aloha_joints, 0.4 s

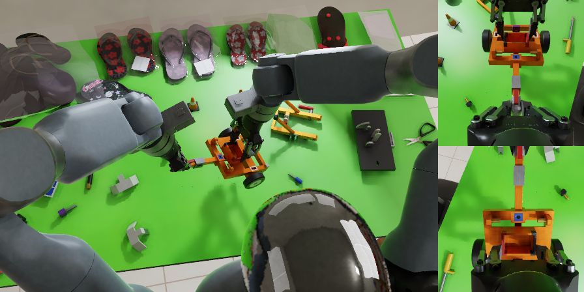R joints -117 -69 69 97 67 -17 -42, 440 -34 169, -7 24 -97, 97 26 0, 54. L joints 92 70 -49 -115 -102 20 25, 403 104 223, 8 -25 -96, -96 -27 -1, 18. Camera -38 104 1206, 43 -8 -90, -18 -98 0
[1.608, 1.213, -0.850, -2.012, -1.775, 0.355, 0.443, 0.17, -2.048, -1.204, 1.212, 1.687, 1.163, -0.302, -0.732, 0.52]

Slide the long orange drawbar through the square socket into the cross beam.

[1.608, 1.215, -0.853, -2.012, -1.773, 0.355, 0.442, 0.34, -2.048, -1.204, 1.212, 1.687, 1.163, -0.302, -0.732, 0.13]
